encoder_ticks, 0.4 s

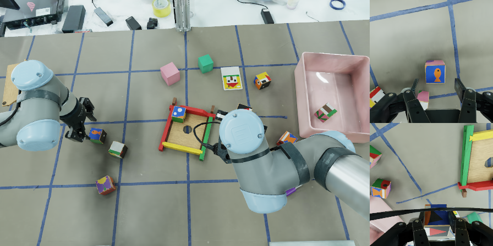R joints 109 -88 128 -154 -110 -141, 465 -169 162, 45 -20 -87, 41 91 0, 45. L joints -79 -99 -120 -50 90 -69, 489 329 90, 0 0 -100, 99 -17 0, 65. Camera 177 -20 801, 41 3 -91, -2 -100 -4
3286,1047,3507,292,794,440,45,1144,916,685,1478,3069,1258,65

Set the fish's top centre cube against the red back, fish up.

3323,1028,3405,425,778,476,5,1144,916,685,1478,3069,1258,65
